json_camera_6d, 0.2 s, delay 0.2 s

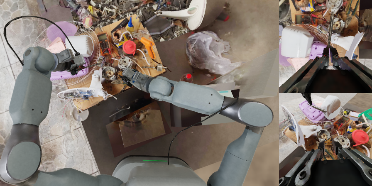R -97 -105 972, -62 -30 73, 48 -87 5, 27. L -294 -134 942, 25 -5 97, 37 93 -5, 5. Camera 1055, 0 -17 -99
{"right": {"position": [-0.097, -0.105, 0.972], "rotation": [-0.618, -0.384, -0.686, 0.483, -0.874, 0.054], "gripper": 0.027}, "left": {"position": [-0.294, -0.134, 0.942], "rotation": [0.897, -0.367, -0.246, 0.367, 0.929, -0.049], "gripper": 0.005}}

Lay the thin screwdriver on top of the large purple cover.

{"right": {"position": [-0.154, -0.099, 0.985], "rotation": [-0.637, -0.399, -0.660, 0.513, -0.858, 0.024], "gripper": 0.000}, "left": {"position": [-0.359, -0.138, 0.939], "rotation": [0.866, -0.410, -0.286, 0.429, 0.903, 0.004], "gripper": 0.000}}
